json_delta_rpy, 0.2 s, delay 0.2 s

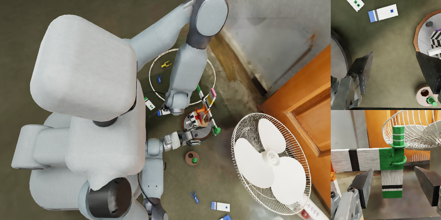R 386 73 311, 96 25 -7, 25 -97 0, 57. L 207 211 302, -4 24 -97, 100 -4 -5, 57. Camera 159 -190 1290, 1 38 -93, 100 -3 0

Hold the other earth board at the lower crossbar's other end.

{"right": {"grip": 0.58}, "left": {"position": {"x": -13.2, "y": 11.4, "z": -20.0}, "rotation": {"roll": 1.2, "pitch": -0.1, "yaw": 3.8}, "grip": 0.57}}
